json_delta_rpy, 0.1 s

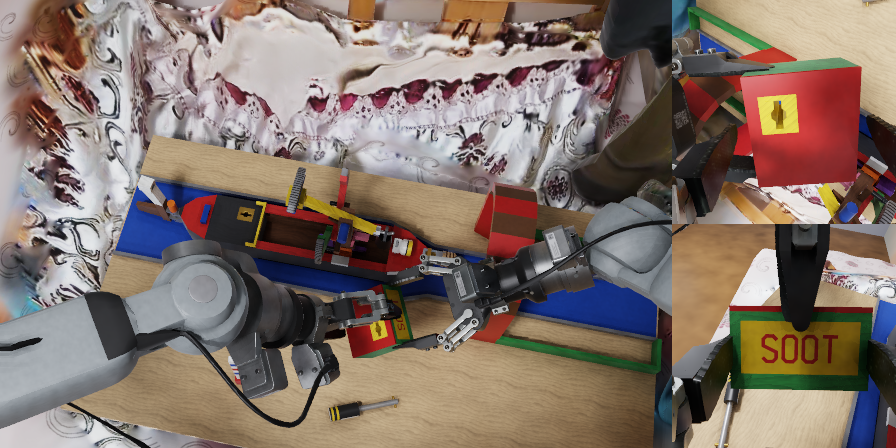R 400 -2 334, -19 90 -40, 97 24 9, 76. L 394 23 333, 22 -59 -78, -13 77 -62, 82. Camera 106 59 1290, 40 1 -92, 3 -100 0

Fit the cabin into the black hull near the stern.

{"right": {"grip": 0.35}, "left": {"position": {"x": 0.4, "y": -1.6, "z": -2.5}, "grip": 0.82}}
